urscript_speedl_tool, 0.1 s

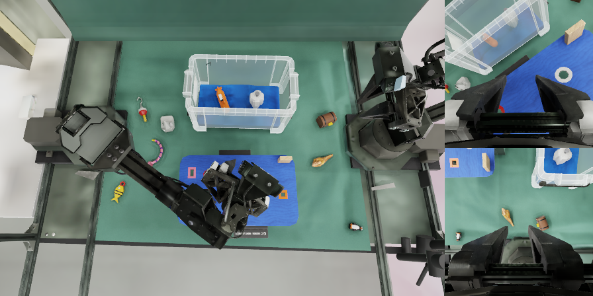R 304 562 268, -42 91 1, 2 0 100, 30. L 39 656 155, 22 61 76, 81 31 -49, 41. Camera 873, -1 95 30, 100 1 0

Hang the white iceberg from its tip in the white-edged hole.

speedl(in_tool([0.000, 0.000, 0.000, 0.00, 0.00, 0.00]), a=5) # right
rq_move(153) # right
speedl(in_tool([0.089, -0.041, 0.075, -0.10, -0.41, 0.02]), a=5) # left
rq_move(111) # left
